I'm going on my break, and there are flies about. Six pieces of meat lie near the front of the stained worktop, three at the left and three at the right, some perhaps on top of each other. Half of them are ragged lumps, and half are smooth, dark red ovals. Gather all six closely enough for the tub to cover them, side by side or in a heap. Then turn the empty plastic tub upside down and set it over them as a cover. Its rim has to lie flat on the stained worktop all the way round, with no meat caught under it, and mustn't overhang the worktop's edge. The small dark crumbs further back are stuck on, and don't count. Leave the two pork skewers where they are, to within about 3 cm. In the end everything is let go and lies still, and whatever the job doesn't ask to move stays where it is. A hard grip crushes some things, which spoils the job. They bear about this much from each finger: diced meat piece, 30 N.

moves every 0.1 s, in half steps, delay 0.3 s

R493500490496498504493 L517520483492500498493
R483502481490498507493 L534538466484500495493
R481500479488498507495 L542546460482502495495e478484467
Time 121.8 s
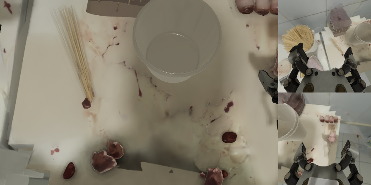C576 R575705316493557582600500509121e578702193 L429666326526555579595502467121e400680215

R481498481490496507492 L544546460484502493492e468474464
R479500481489496509493 L540552456482502497493
R481502479489498509495 L542552456482502495500
R483502481489498509492e516498501 L542548458482502495492e479480477
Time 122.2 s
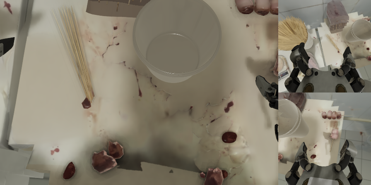C576 R572706312488563577599506511113e578702194 L436674319528562573595494468111e398679212

R483504481489498509492e524496501 L542550458482502495493e471470478
R483506479490496505495 L538550458482502497495
R481506479490496505492 L540550458482502495492
R481508479488496507492 L542550458482502495493e487484489
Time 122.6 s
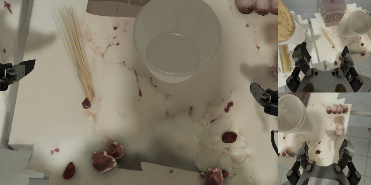C576 R568707308482568571598514511102e579702194 L444683311531569565594487469101e395676207

R481508481487496509495e534492500 L540550458482500493500e482478491
R483510483489498509492e546490499 L538550458482502495492
R487516481490496505493 L540552458480502495493
R485518479488496505495 L540550458482502495495
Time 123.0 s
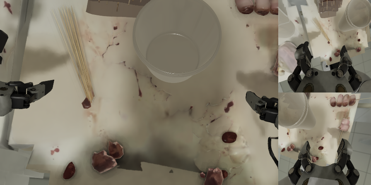C576 R564709303476573564597522512095e581701194 L452693303534575556594479472094e393674205

R485520481488496507492e538488500 L540548460484502493492e494494498
R483518483487496509492e550484499 L540550460482502493493e492492500
R491522481488496505495 L536552460480502495500
R489522483488496505492 L536552462482500495492
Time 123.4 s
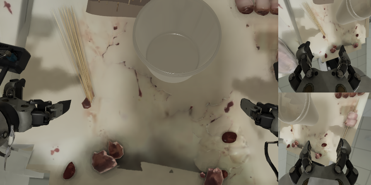C576 R560711300470576558595528513086e587700194 L460702295538580547592472474084e393673204

R487524483488498507492e536486502 L538552462482500493493
R487522485488498507495e546482503 L538552462482500493500
R493528484486496505492 L534550466482500493492e508508506
R491526485488496507493 L530544472482502495492e503506510
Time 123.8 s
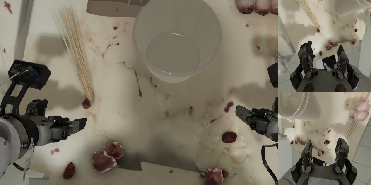C576 R557715296464578551593535512075e593698194 L467713287541584536591465477074e393674204

R491522487490496507495e534484504 L519536477484502497495
R494514492494498504500e546478505 L515522487490500495500
R502520492492498500492 L513518487488500495493
R496520492490496503492 L513520487486500495493
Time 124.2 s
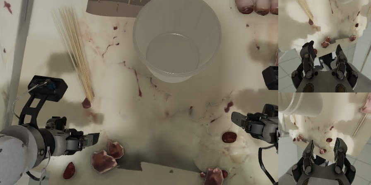C576 R555720293458580543590542511068e598696195 L473721281544586526590459481066e395676205

R494518494492498506495e530482508 L513518489488500495500
R494514496494498506500e540478508 L511514491490500495500e495496512
R502516492494498502500 L508512492492500498500e493494514
R500514496494498502492 L502512494492500500493
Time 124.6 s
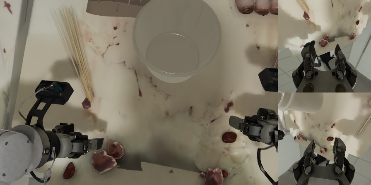C576 R554723292455581538589545510061e603693196 L475725279547586519588455485060e396677206

R496512496492498506492e523484513 L504512492488500495493
R496512496490498507495e529480516 L506512494486500495500
R504514496490498503500 L506510496486500495500
R502508498 L506504498492500498500e495494514
